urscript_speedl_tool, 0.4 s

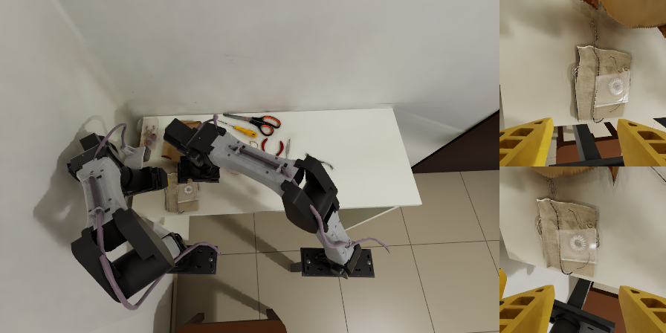R -148 733 260, -28 96 -5, 95 29 12, 55. L -271 736 244, 24 95 18, 95 -26 14, 56. Camera 839, 1 92 38, 100 -1 0

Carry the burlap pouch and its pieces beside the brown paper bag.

halt
